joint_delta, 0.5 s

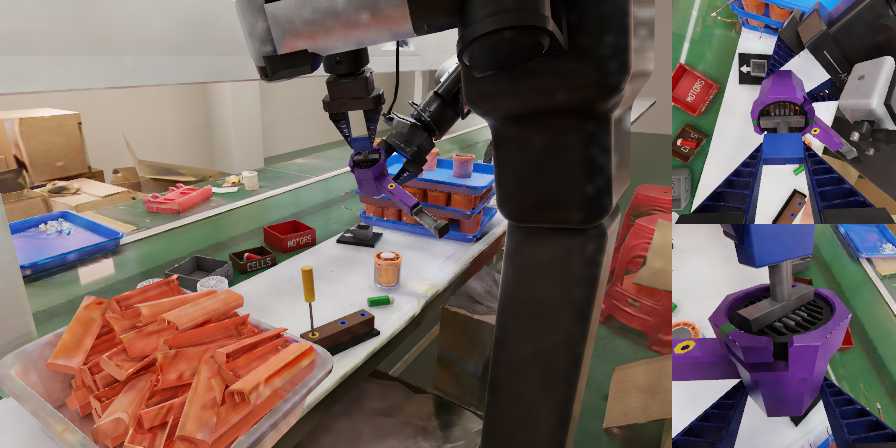R joints -57 -82 79 -132 -32 26 -71, 350 -108 171, 42 59 -69, 90 -32 28, 68. L joints -83 38 -52 -99 86 87 81, 345 -41 270, -1 -35 -94, -93 -33 13, 40. Camera -192 761 439, 57 -75 -34, -80 -60 -1

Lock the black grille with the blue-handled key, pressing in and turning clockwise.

R501499499499500498500458 L493520514486520513508460
